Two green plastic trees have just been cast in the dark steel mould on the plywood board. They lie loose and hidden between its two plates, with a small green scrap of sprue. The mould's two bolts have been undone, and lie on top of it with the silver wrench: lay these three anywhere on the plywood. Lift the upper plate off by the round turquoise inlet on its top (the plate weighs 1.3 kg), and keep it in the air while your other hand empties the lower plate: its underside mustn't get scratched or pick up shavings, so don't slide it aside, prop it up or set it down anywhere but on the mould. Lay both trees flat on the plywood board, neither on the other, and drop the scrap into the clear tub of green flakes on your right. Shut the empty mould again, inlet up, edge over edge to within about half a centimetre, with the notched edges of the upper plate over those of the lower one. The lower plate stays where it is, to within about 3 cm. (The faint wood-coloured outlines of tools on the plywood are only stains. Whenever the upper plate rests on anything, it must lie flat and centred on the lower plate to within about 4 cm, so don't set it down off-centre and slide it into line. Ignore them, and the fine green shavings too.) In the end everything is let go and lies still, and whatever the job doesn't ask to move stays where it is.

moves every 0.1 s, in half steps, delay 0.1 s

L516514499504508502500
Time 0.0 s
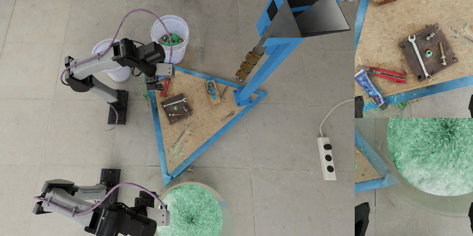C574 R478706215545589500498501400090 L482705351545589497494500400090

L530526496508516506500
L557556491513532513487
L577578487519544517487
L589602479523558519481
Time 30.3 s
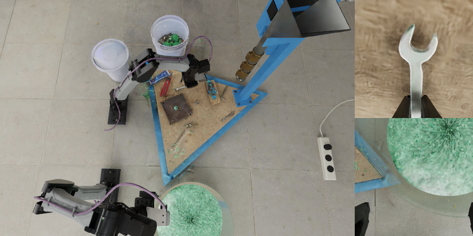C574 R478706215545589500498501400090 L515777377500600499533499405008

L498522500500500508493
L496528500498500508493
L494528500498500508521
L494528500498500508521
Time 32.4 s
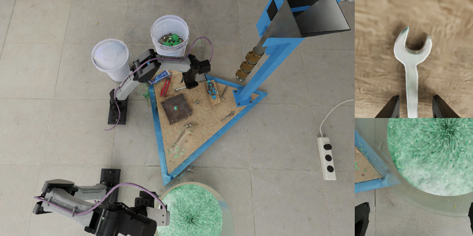C574 R478706215545589500498501400090 L516776376501600497532497405028

L522368499514504469500
L512382471512508473500
L501412446509514479500
L476450406507524490505
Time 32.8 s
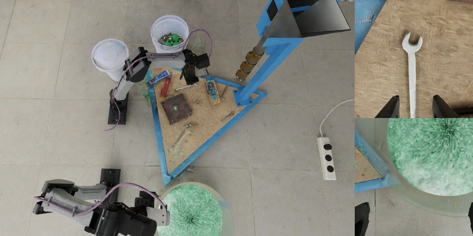C574 R478706215545589500498501400090 L517760373514599501528497404029

L465468380504530494505
L454472371504534492506
L448472375505534490500
L450474397505530488500
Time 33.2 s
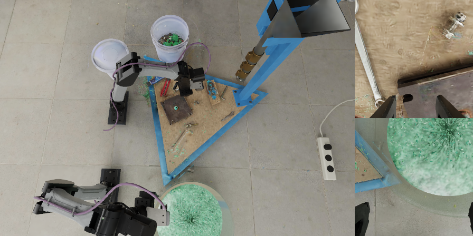C574 R478706215545589500498501400090 L508761353511599499512497401035

L457480415505526490500
L471490444504518492500
L480496463502512494500
L489500477502508496500
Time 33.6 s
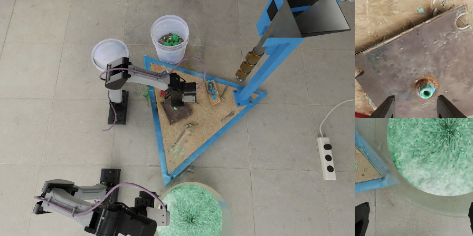C574 R478706215545589500498501400090 L499762342509600497500497400035

L493502486504506498500
L499502490504504498500
L498508492504502500500
L500506496
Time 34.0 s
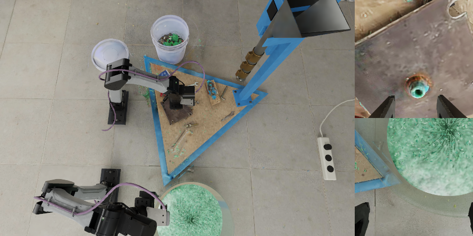C574 R478706215545589500498501400090 L498764340508600498498498400035

L502504496
L502502496
hold
hold
